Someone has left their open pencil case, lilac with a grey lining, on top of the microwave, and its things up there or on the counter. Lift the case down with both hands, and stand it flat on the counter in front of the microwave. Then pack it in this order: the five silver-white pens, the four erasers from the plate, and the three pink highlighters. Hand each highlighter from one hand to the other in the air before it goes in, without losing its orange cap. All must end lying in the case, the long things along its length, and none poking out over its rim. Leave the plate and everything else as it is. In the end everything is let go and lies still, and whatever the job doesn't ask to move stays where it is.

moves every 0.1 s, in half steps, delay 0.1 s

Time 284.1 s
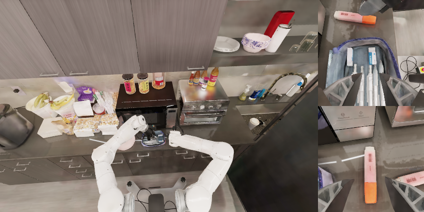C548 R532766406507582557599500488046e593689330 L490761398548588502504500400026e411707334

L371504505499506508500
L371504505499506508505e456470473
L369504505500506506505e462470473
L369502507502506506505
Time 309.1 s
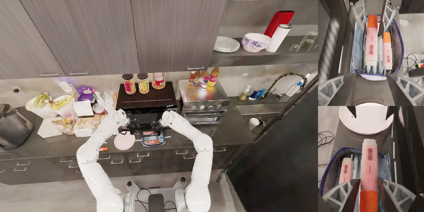C548 R482756406442582499490494599024e568691345 L461748404553585505511500401045e401683326

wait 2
L520512501
L538524503
L552536502
L556538504
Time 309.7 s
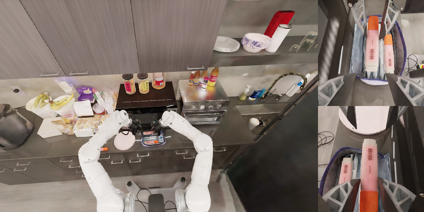C548 R482756406442582499490494599024e568691345 L465750404552585506511500401045e403684327

L542530501
L524518500
L510506501500500498460
L508504499500502500460
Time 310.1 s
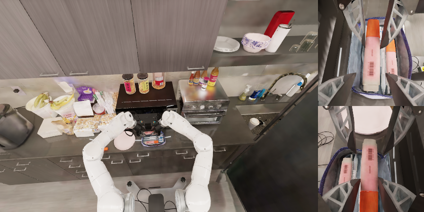C548 R482756406442582499490494599024e568691345 L473756405552585505510500401039e406686330

L504500500500500500468
L502500500500500500476
L502500500500500498476
L502500500500500498476
R498498500500500500514
R500498500500500500514
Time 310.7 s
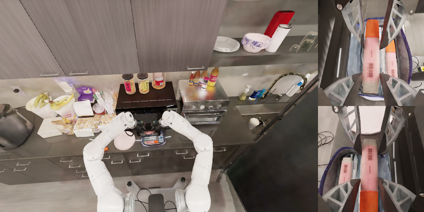C548 R482756406442582499490495599025e568691345 L473756405553585505510500400025e407687331

R512484501500500500512 L500520506
R524470502 L497542514
R540462495496500496500 L497568514500502500490
R551464485495502492500 L495578512
